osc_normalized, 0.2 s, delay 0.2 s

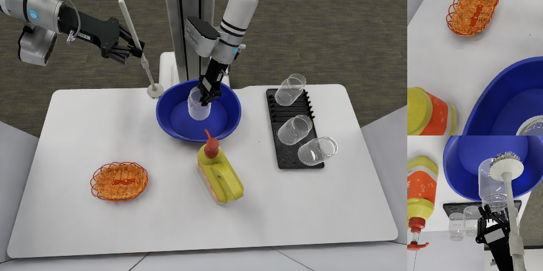R 314 -113 329, 8 88 -46, -100 9 0, 16. L 352 36 165, 35 -30 -89, -89 -41 -21, 6. Camera 648 13 650, -36 3 -93, 4 100 2

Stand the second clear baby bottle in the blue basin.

[0.000, 0.000, 0.000, 0.000, 0.000, 0.000, 1.00, 0.000, -0.004, -0.070, 0.000, 0.000, -0.004, 1.00]
